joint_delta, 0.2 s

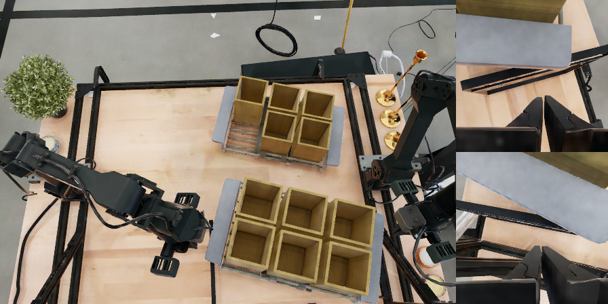R joints 84 60 67 -79 16 70, -186 -388 238, -23 32 -92, 96 22 -17, 0. L joints -24 99 94 -55 5 -12, -196 80 233, -28 -41 -87, -95 27 18, 0. Camera -288 1 1034, 36 -1 -93, -4 -100 0

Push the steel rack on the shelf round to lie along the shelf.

R454485479522484456500 L505531527504502506500
